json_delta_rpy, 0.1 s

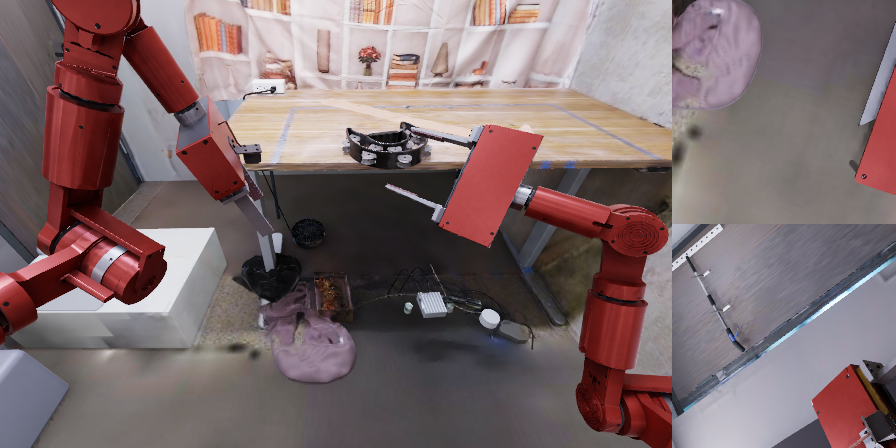R 556 -121 137, 62 79 1, -49 40 -77, 94. L 506 127 75, 12 -31 -94, -94 -33 -1, 94. Base. Head 0 39. Camera 109 0 363, 78 0 -63, -1 -100 0

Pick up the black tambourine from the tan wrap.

{"right": {"position": {"x": 0.0, "y": 0.0, "z": 5.8}, "grip": 0.99}, "left": {"position": {"x": 0.4, "y": 0.3, "z": 5.5}}}
